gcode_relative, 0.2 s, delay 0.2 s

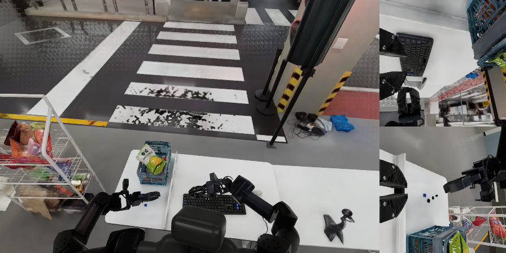R 410 33 197, -10 91 -40, 99 7 -10, 9. L 386 246 190, 38 -84 -40, 7 -40 91, 23. Camera -101 31 1332, 69 3 -72, 6 -100 2

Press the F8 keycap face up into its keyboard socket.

T1 G91 G1 X9.8 Y-21.1 Z-19.2 A-5.1 B-0.9 C0.0 S0.0
T2 G91 G1 X1.7 Y15.1 Z-20.4 A5.0 B-0.4 C-0.6 S23.1
